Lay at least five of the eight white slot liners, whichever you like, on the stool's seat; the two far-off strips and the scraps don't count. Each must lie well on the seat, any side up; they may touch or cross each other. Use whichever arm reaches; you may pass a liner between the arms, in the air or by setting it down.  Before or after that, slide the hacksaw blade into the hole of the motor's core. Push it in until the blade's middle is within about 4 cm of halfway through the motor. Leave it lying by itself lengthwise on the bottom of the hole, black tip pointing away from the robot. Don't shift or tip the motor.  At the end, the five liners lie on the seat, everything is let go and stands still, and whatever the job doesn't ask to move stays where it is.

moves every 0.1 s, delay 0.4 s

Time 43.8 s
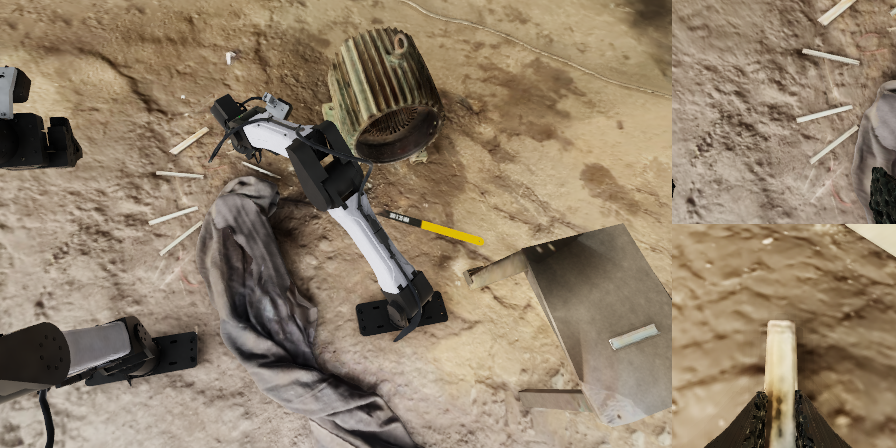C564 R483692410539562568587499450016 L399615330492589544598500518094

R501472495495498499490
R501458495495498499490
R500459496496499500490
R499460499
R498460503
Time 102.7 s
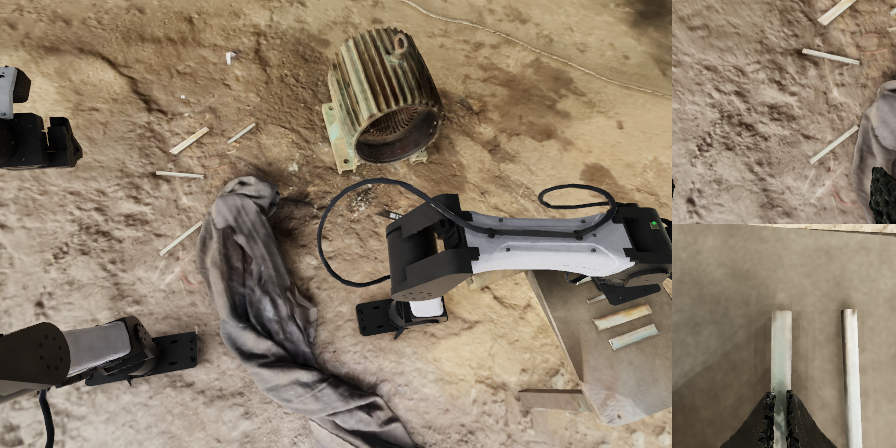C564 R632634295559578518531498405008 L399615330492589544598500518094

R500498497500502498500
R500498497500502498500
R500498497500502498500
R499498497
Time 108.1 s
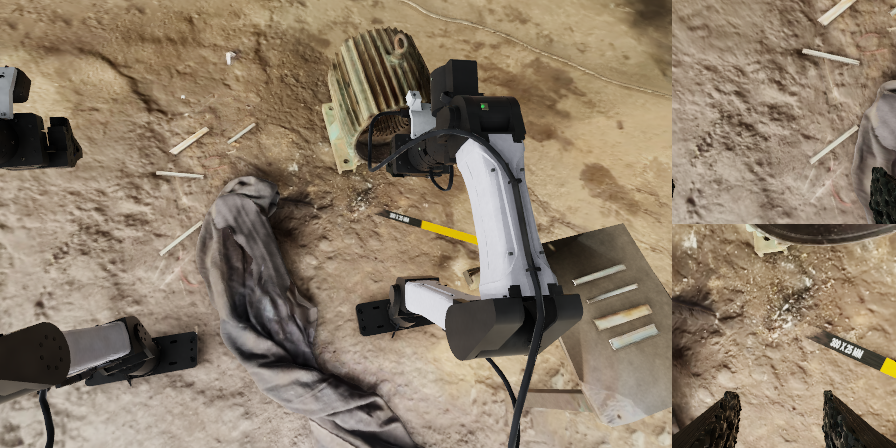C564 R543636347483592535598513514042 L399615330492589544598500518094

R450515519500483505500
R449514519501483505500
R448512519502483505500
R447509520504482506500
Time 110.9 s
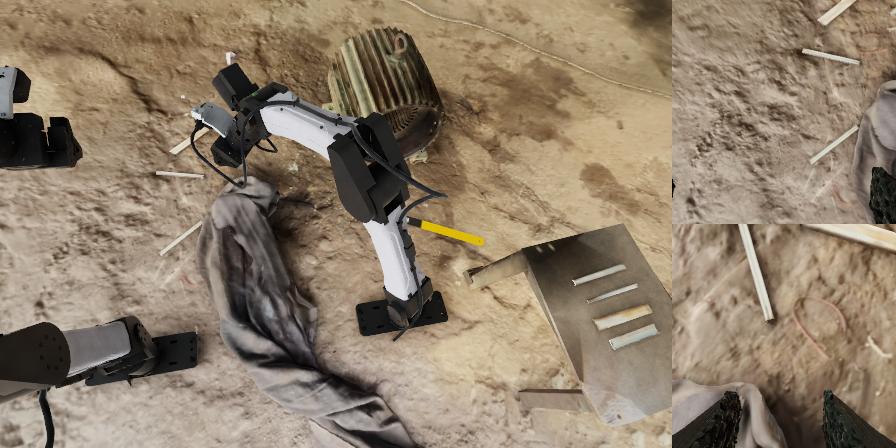C564 R448672373445583510530508595042 L399615330492589544598500518094

R468522497504488506500
R473518497503490505500
R476517496502491505500
R478517496501491505500
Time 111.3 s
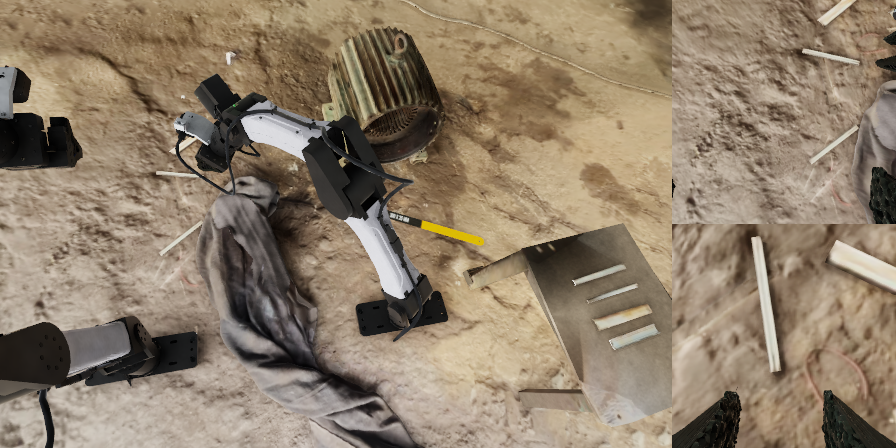C564 R438679374442581508520504598042 L399615330492589544598500518094

R479518495501492504500
R481519494501492504500
R481519493501492504500
R481519494501492504500
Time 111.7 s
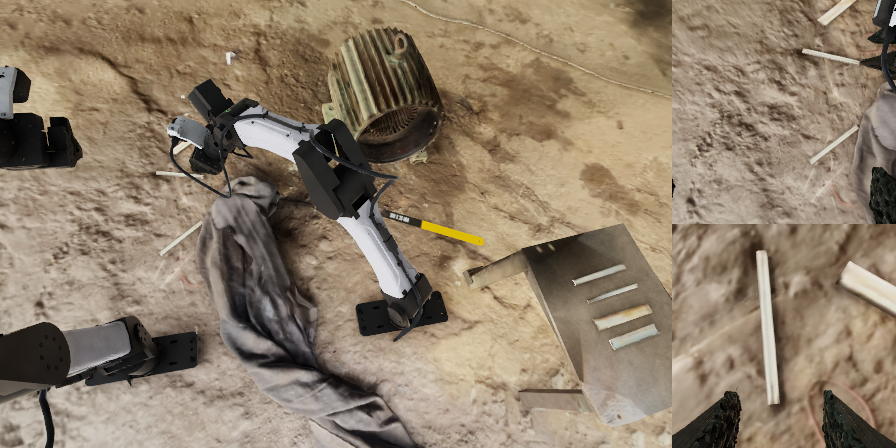C564 R432682375440579508513501599042 L399615330492589544598500518094

R481519494500492503500
R483516495500493503500
R486514494499494503500
R489513492499494502500
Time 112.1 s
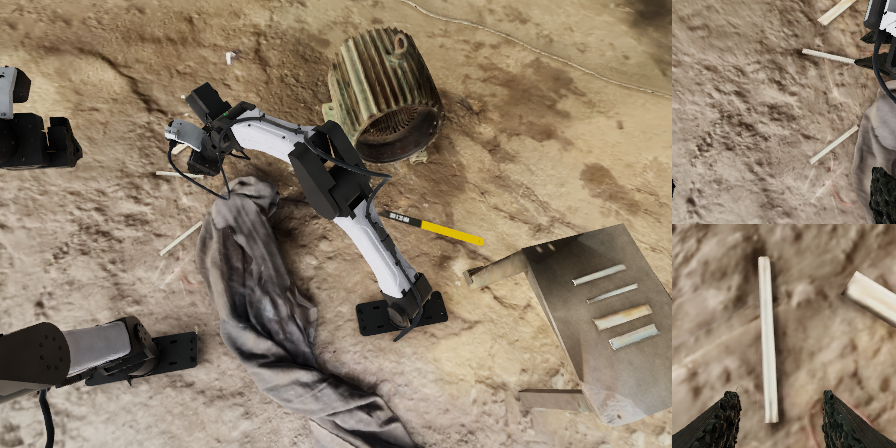C564 R430684375439579507510499599042 L399615330492589544598500518094

R489513492499495502500
R489513493499495502500
R489513493499495502500
R491512494499495502500
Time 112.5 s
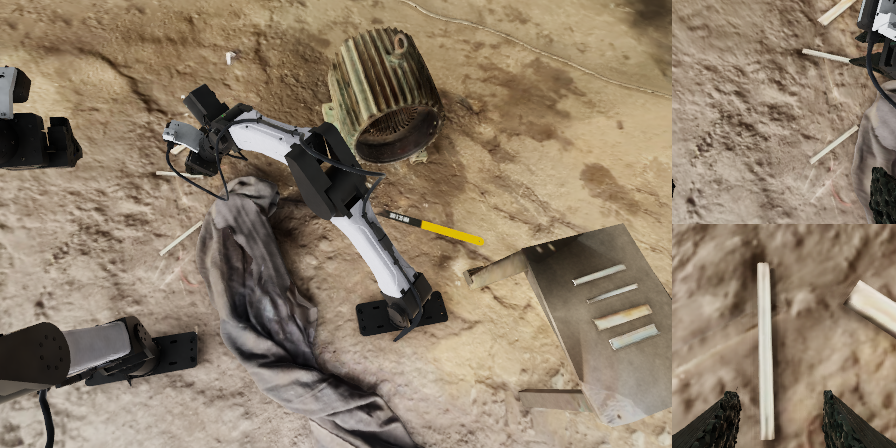C564 R428685375438578507509498600042 L399615330492589544598500518094

R495508496499497502500
R497502499
R498497501
hold
hold
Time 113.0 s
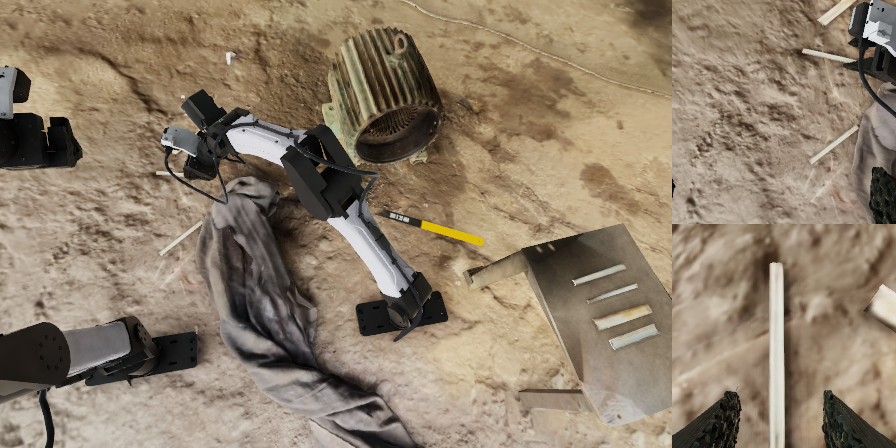C564 R426689374437578504505499600042 L399615330492589544598500518094

hold
hold
R504504499
R506507499
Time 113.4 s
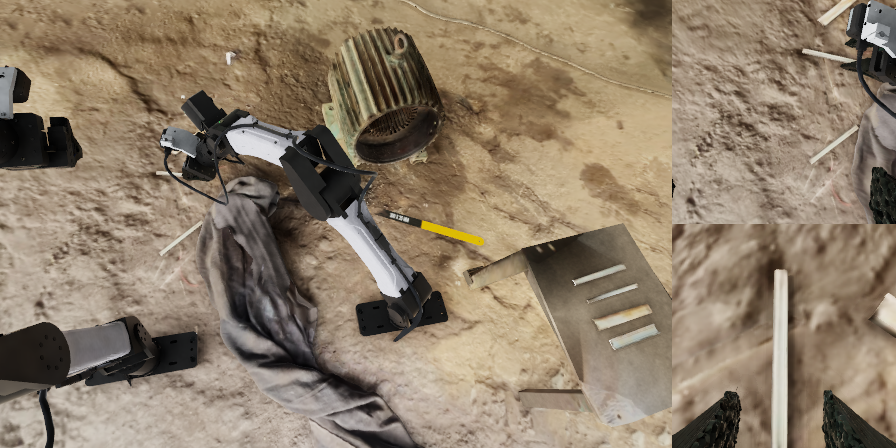C564 R425689374435576503504499600042 L399615330492589544598500518094

R508510498500499499500
R509508497
R506506498
R504505498
R504507499
R505511498
R506511498
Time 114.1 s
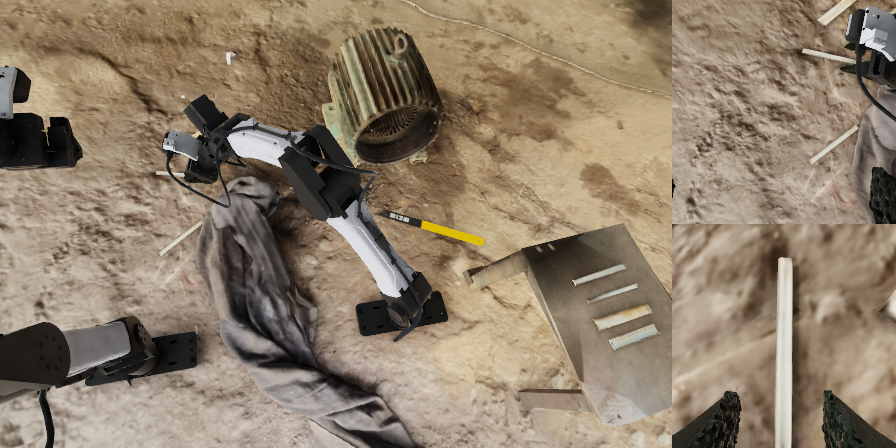C564 R425691373436576503503499600042 L399615330492589544598500518094

R506511498
R506509498
R505508498
R506509497
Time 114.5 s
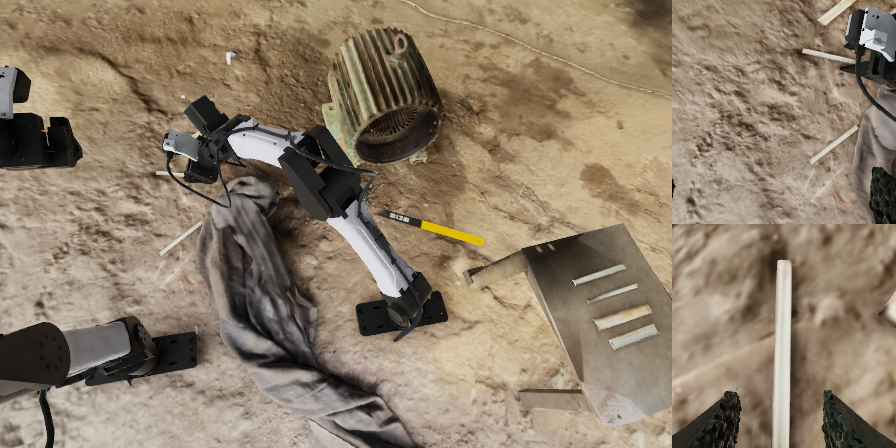C564 R425691373435576503502498600042 L399615330492589544598500518094

R506509497
R505508497
R504506498
R505506498
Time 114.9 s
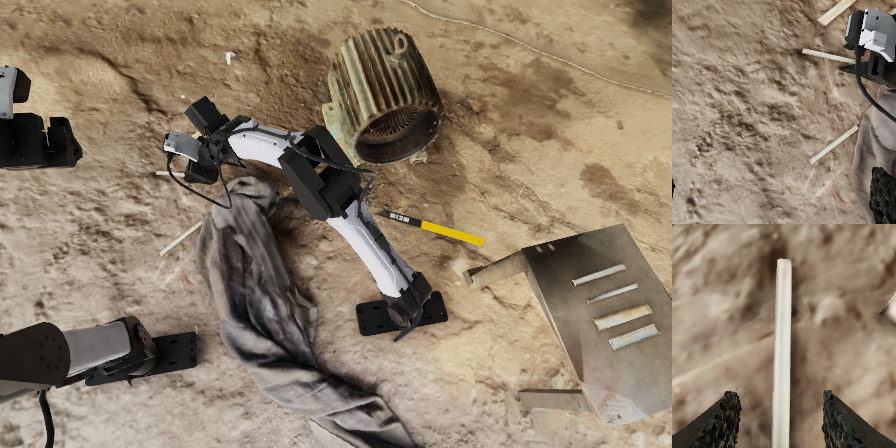C564 R425692373435576503502498600042 L399615330492589544598500518094

R505505498
R505506498499501497500
R505505498499501497500
R505505499499501497500
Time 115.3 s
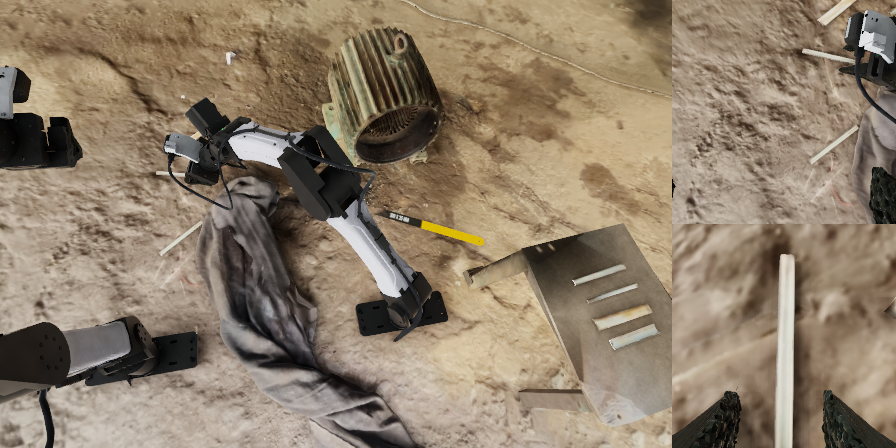C564 R425692373434575503502498600042 L399615330492589544598500518094

R506505499499501497460
R505505499499501497460
R505505500500502497479
R506505502500502496493
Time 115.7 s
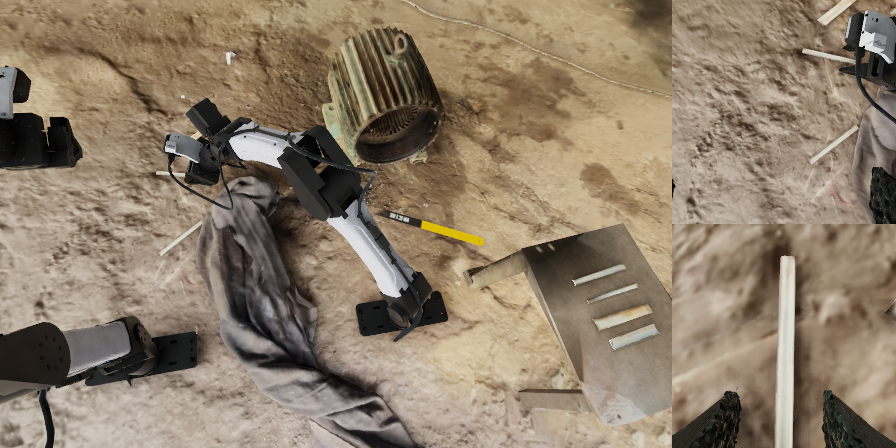C564 R425692373434575503502498600042 L399615330492589544598500518094

R506505502500502496493
R505505502500502496493
R506495502501502496493
R505484503501502497493
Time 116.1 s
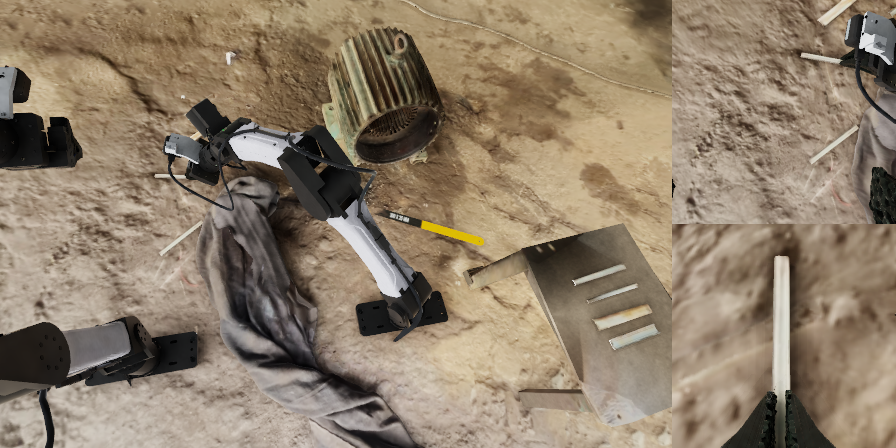C564 R424692372433574501501500600007 L399615330492589544598500518094

R505471503501502497493
R504457503501502497494
R503458503
R500460503
R497463503502500503494
R493463504503500505494
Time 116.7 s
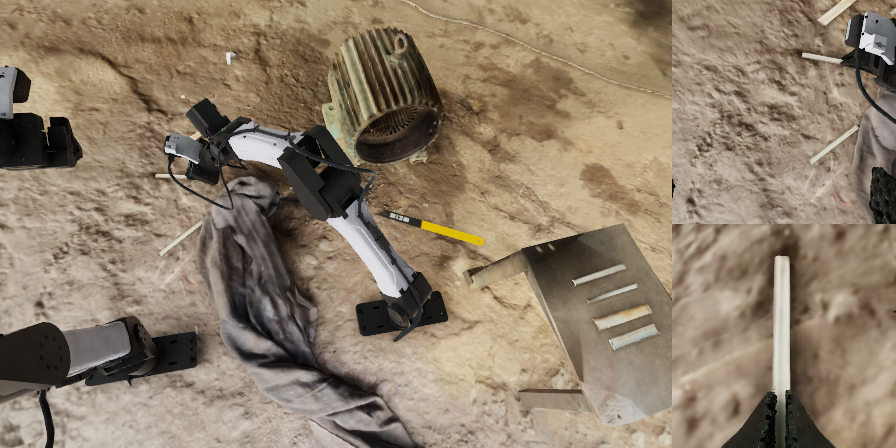C564 R425692372435576501501500600007 L399615330492589544598500518094

R492466504503499506494
R489469506504499508494
R489476505503499507494
R492486503502499506494
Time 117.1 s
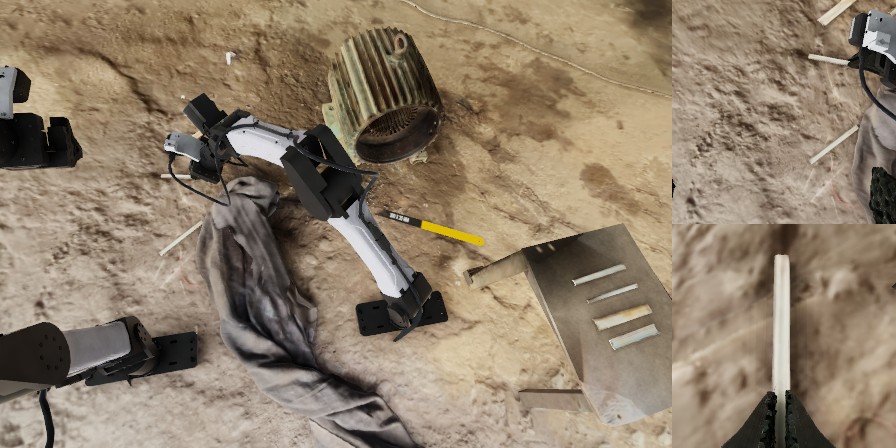C564 R429691371441581500503502600007 L399615330492589544598500518094

R494495502500499504494
R496500500500499503494
R496501501
R497501501
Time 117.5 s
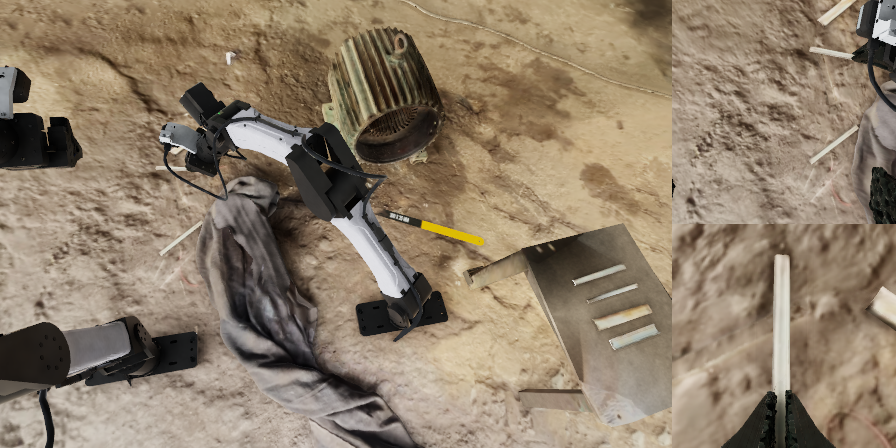C564 R427683372438579503504499600007 L399615330492589544598500518094

R499503500
R500504500
R501505500
R502506499
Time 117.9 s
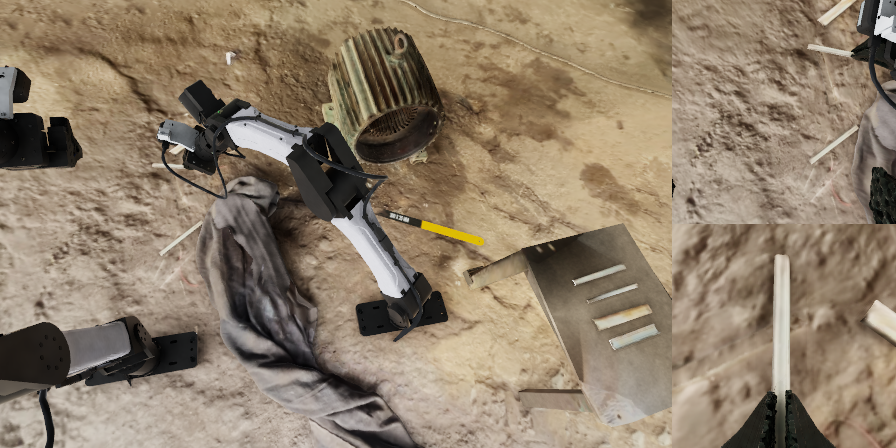C564 R426682372437577503503499600007 L399615330492589544598500518094

R502506499
R502506499
R502506499
R502506499
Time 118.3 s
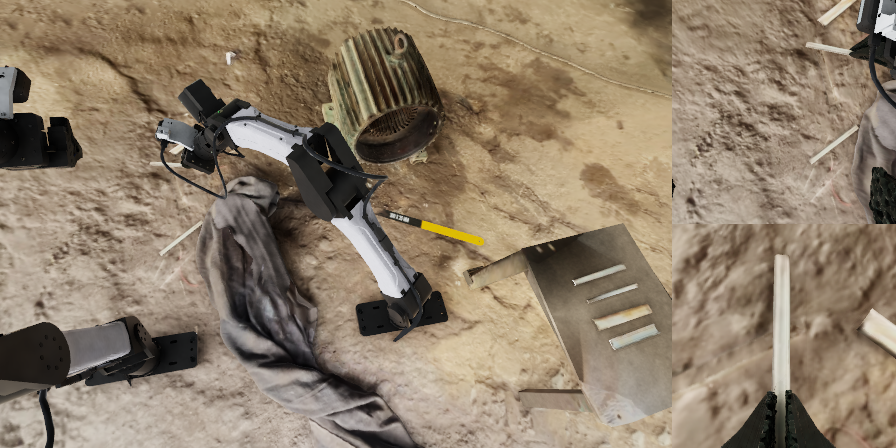C564 R425681373435576503503498600007 L399615330492589544598500518094

R502506499
R502506499
R502505499
R502504499
R501504499
R501502500
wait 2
R516490500497504498494
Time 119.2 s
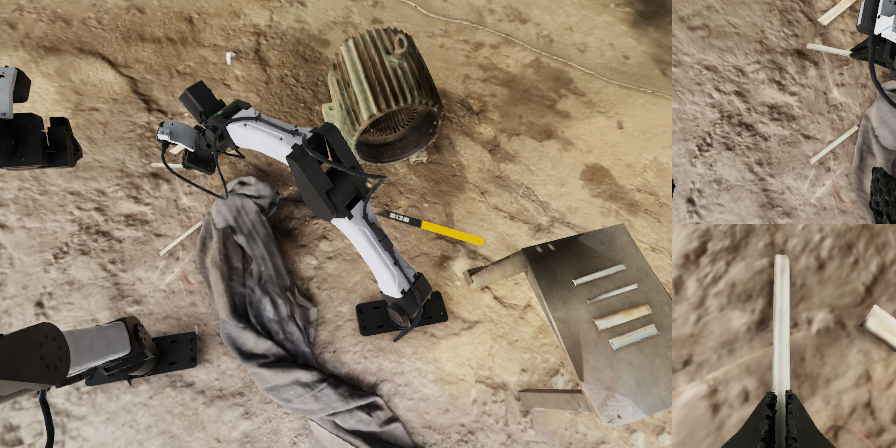C564 R426682372436577503503499600007 L399615330492589544598500518094

R531478501494508497494
R549460501491512496494
R556439502491516497494
R559429499492517498494
R560434493491517498494
R563446487489517497494
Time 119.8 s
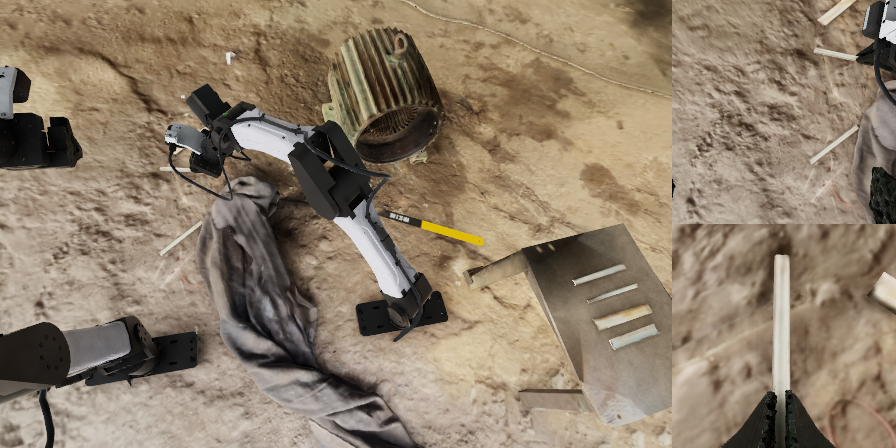C564 R432684372439579501506503600007 L399615330492589544598500518094

R565455485487518495494
R566458483487519496494
R565456482489519497494
R564456480490519498494
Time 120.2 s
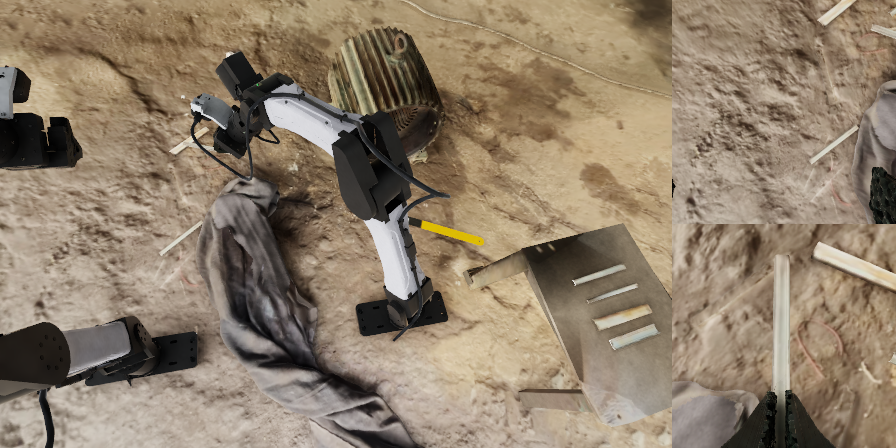C564 R450664374439579508523509597007 L399615330492589544598500518094

R562457480491519498494
R561461479492519498494
R561465478492520498494
R556471477492519498494
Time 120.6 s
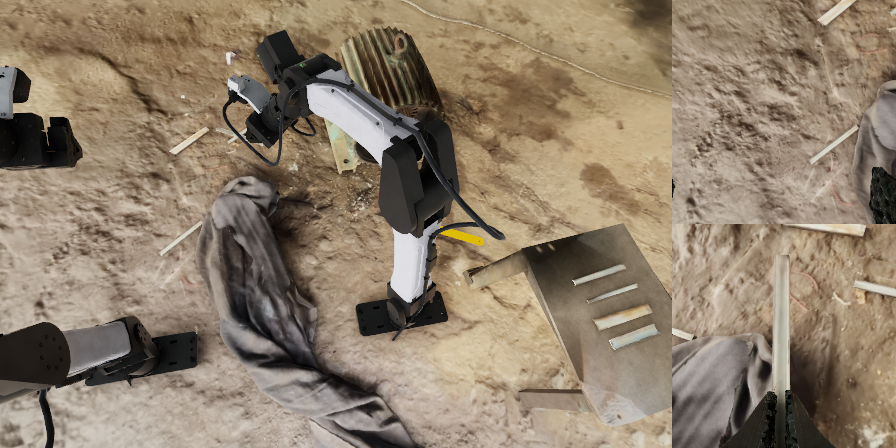C564 R470650372442581512542516589007 L399615330492589544598500518094

R551475479493517498494
R546479480494516497494
R546483481495516497494
R546484480495516497494
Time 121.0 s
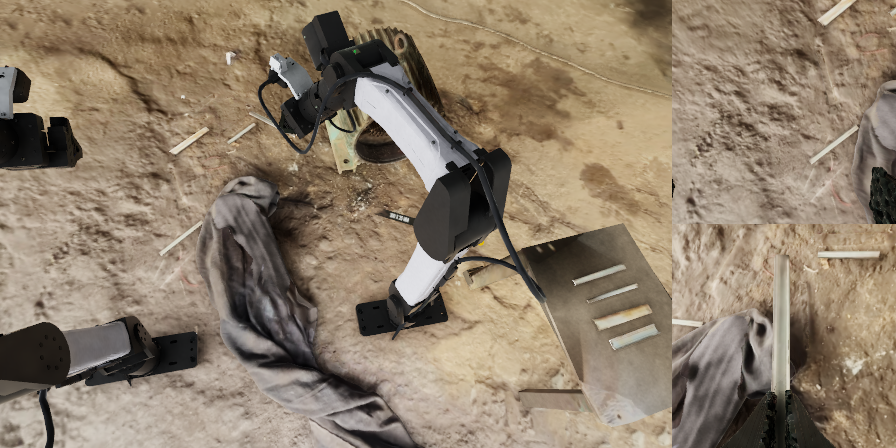C564 R488636368444580520558521579007 L399615330492589544598500518094

R547484480496517497494
R547485479497517497494
R547488478497517497494
R547490478496518497494
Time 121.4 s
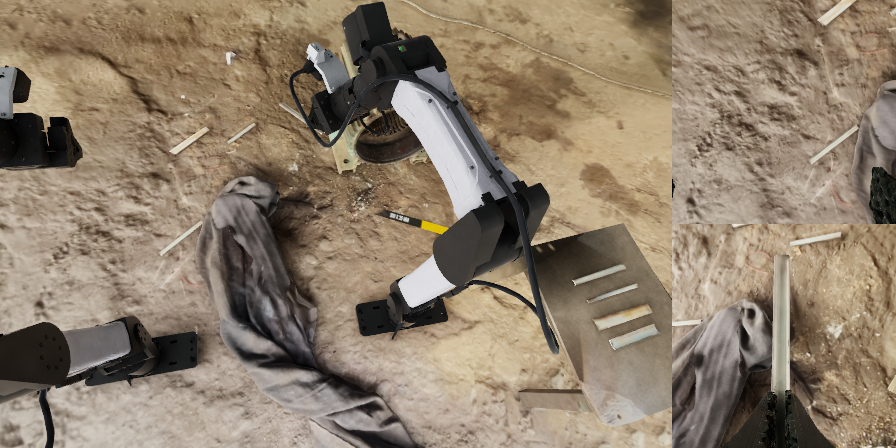C564 R500629365446580526568523570007 L399615330492589544598500518094

R547492479496518497494
R547494478496518497494
R547497477496519496494
R547498476497519496494
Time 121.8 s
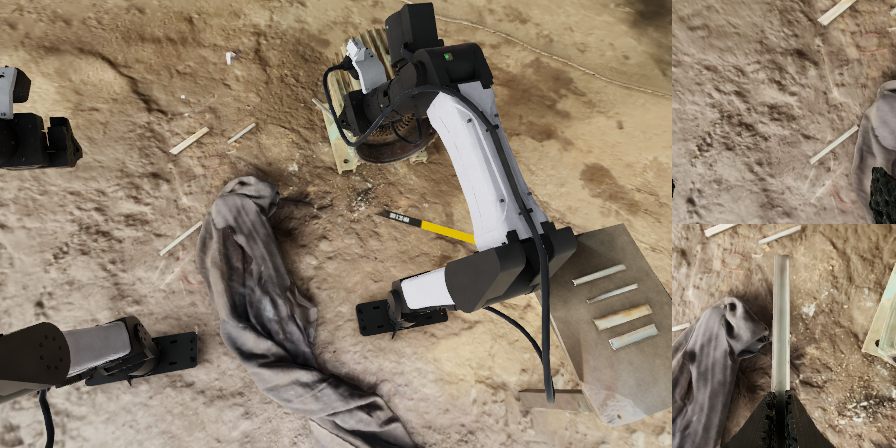C564 R516622360451580536580524555007 L399615330492589544598500518094

R546499475497519495494
R546500475497520495494
R545501475497520495494
R545503475497520494494
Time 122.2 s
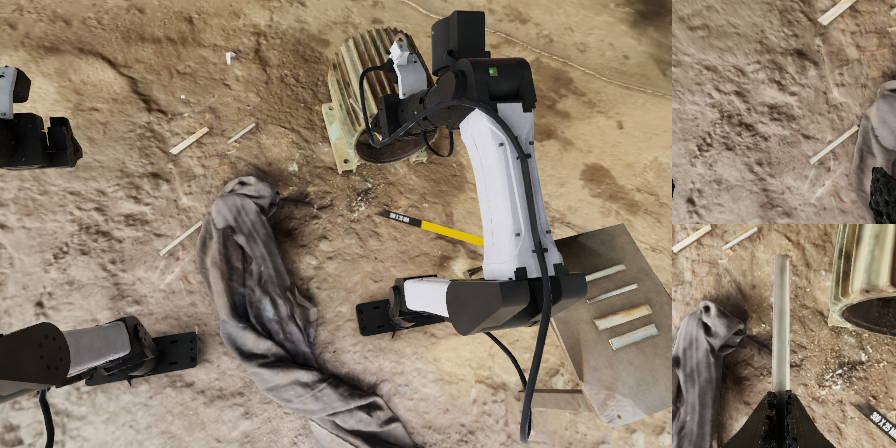C564 R528619357458580543588524541007 L399615330492589544598500518094

R545504474497521494494
R544504473497521493494
R543505472497521493494
R543505472497520492494
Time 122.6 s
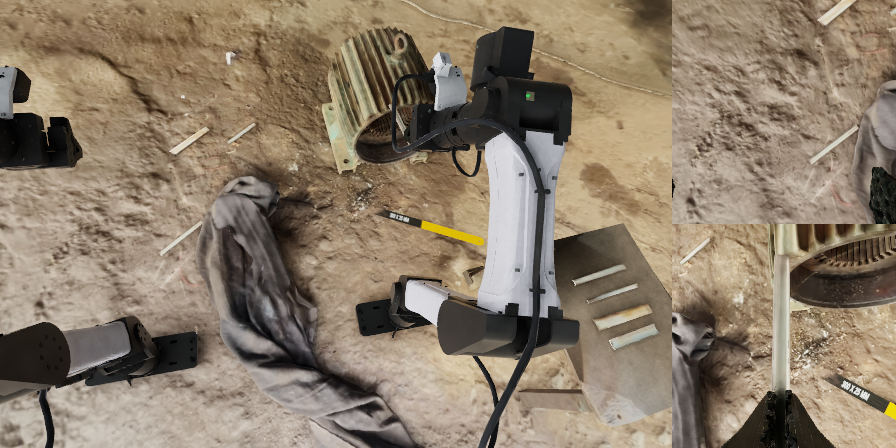C564 R545617351472580553596521519007 L399615330492589544598500518094

R542505472496520492494
R542505472496520491494
R541505472496520491494
R540505471496520491494
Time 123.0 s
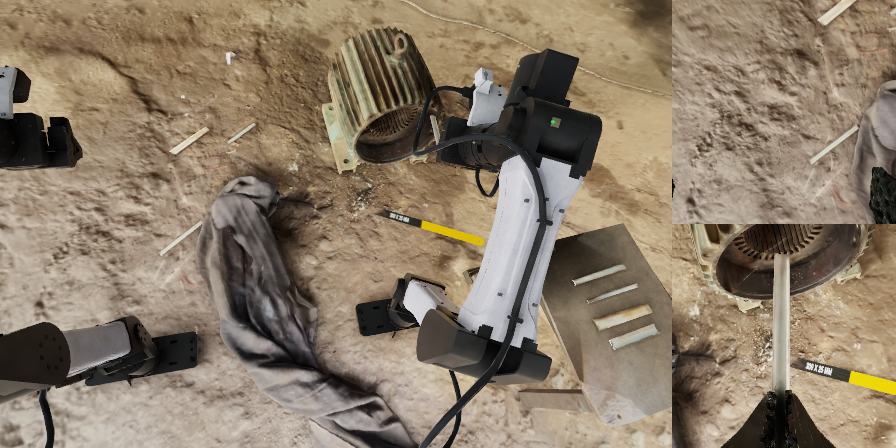C564 R557617345487581557598518498007 L399615330492589544598500518094

R540504471496520491494
R539504471496520491494
R540504471496520491494
R540503472497520490494
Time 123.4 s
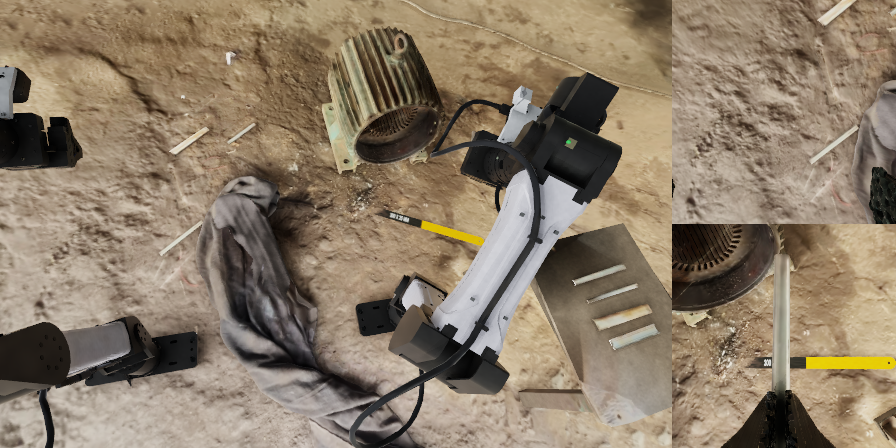C564 R573618337508581558595511471007 L399615330492589544598500518094

R541500473498520489494
R542498475498520489494
R543497475499520489494
R544498474499520489494
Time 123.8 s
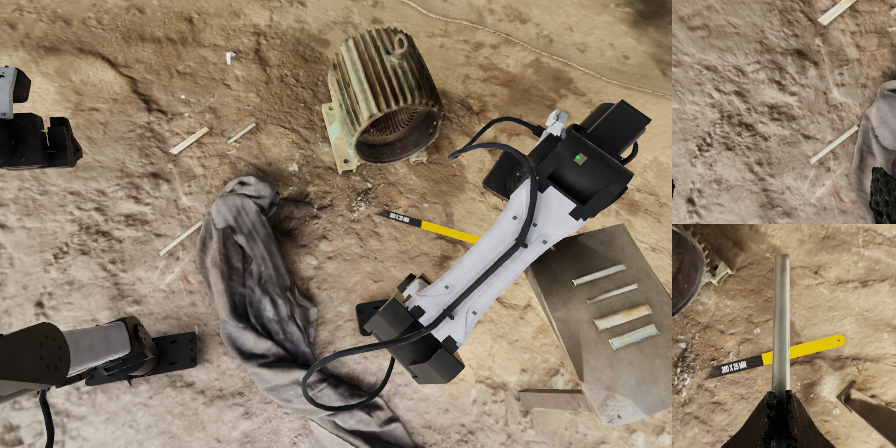C564 R586619328526582551585506448007 L399615330492589544598500518094

R544500473499520490494
R543500473499519490494
R542501473499519491494
R543504473499519492494
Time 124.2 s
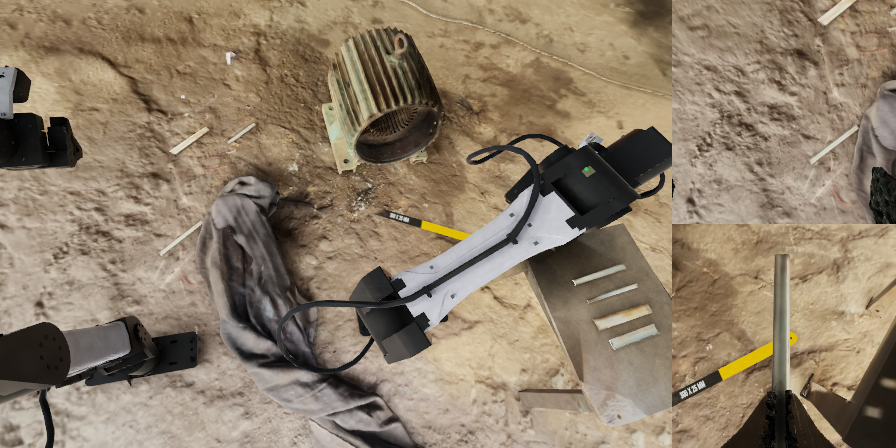C564 R596620320540581543573501432007 L399615330492589544598500518094

R540508475499519493494
R536511478499517495494
R531509482500515496494
R525509486501513496494
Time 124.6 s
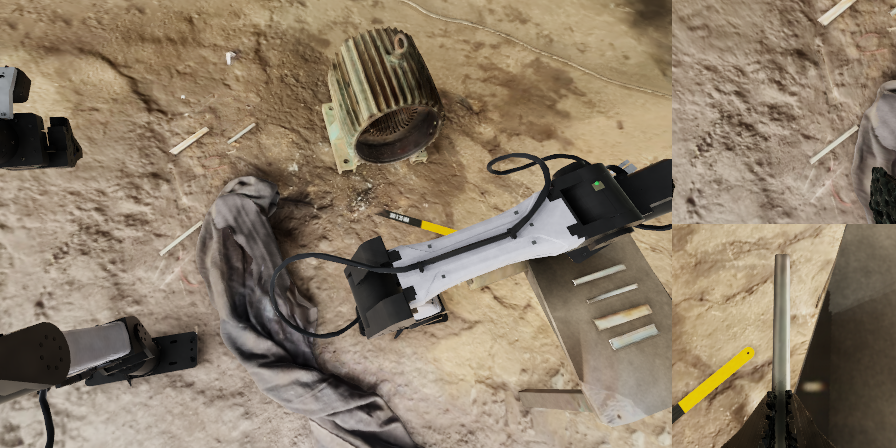C564 R607622311552579533556498417007 L399615330492589544598500518094

R519508490501511497494
R515509492500509498494
R513506493500508497494
R512505493500508497494
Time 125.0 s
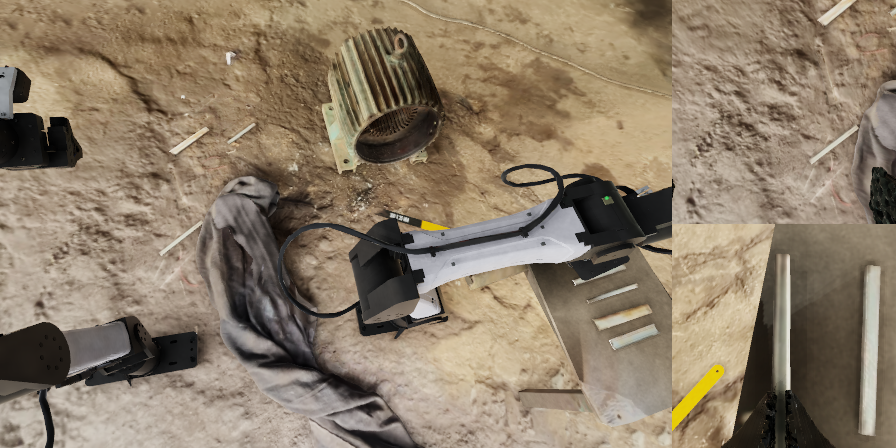C564 R617628304558578524540497409007 L399615330492589544598500518094

R511505492500507498494
R510503493500507498494
R509503494499505498494
R508504495499504498494
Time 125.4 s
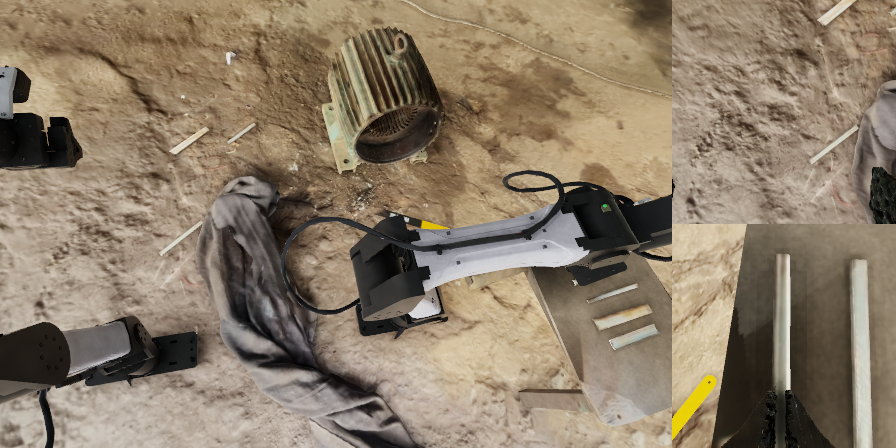C564 R619632303559578521535499406007 L399615330492589544598500518094

R507503495498504498519
R506501496498504498519
R505500496498503498515
R505498496499503498500
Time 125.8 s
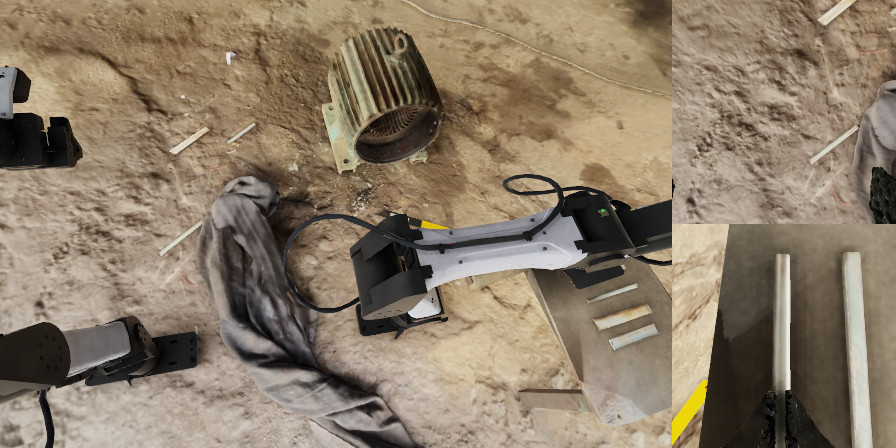C564 R620634302560578520532500405007 L399615330492589544598500518094

R505498496499503498500
R505498496499503498500
R504498497499502498500
R503499498
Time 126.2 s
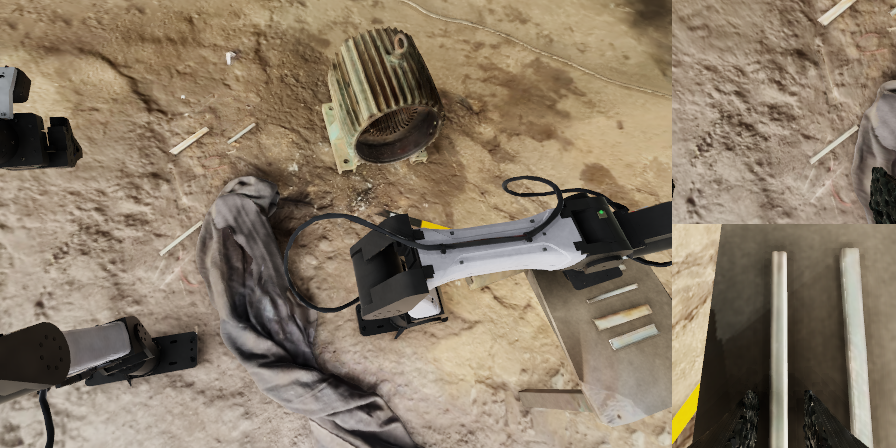C564 R621635301560578520531500405025 L399615330492589544598500518094

R502500499
hold
hold
hold
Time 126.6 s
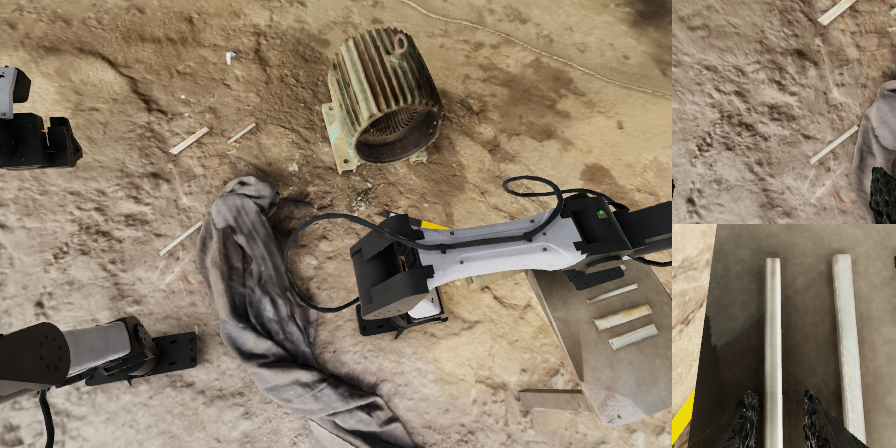C564 R621634301561577518529499404025 L399615330492589544598500518094

hold
R500492500
R500483500
R499477504498495499500
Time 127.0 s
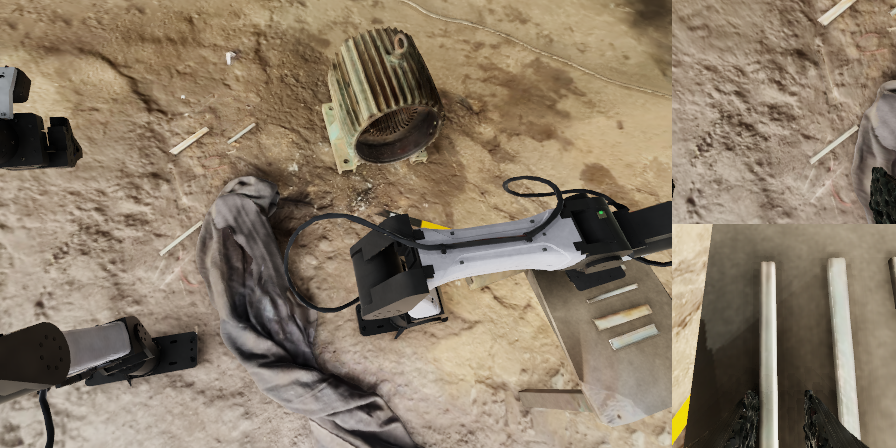C564 R622634301562577517529499404025 L399615330492589544598500518094

R496471508496490497500
R491474515493483497500
R488478520490477498500
R486484525489473499500
R485488526488471499500
R483493528489470500511
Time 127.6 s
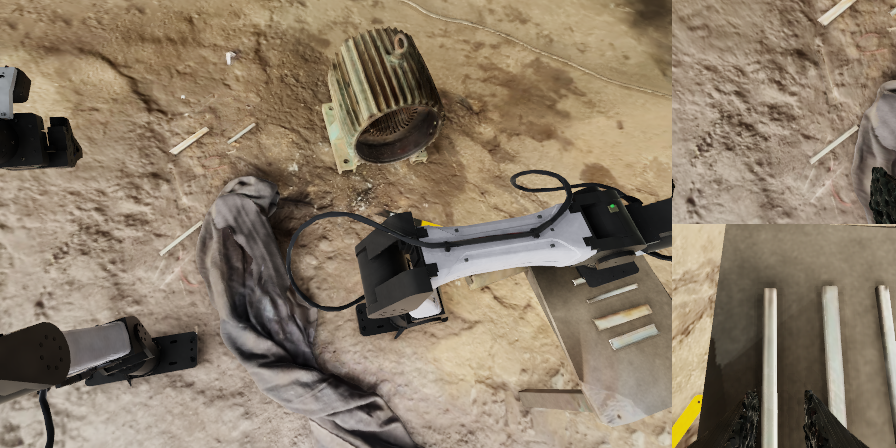C564 R623629301564575518531497405025 L399615330492589544598500518094

R482496530489469500511
R482499530490469500512
R482502531490469500507
R482504530490469500510
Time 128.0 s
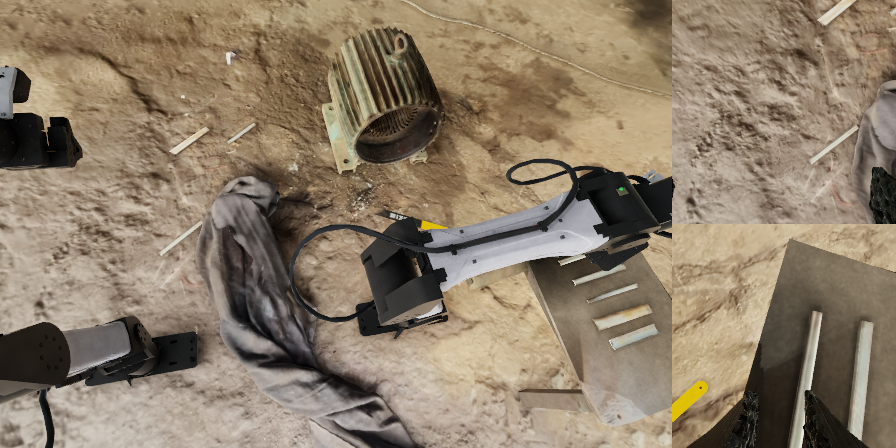C564 R622624308561575525552486415027 L399615330492589544598500518094

R482505530490469500507
R482508528490469500511
R482510527490469500508
R481513526490470500511
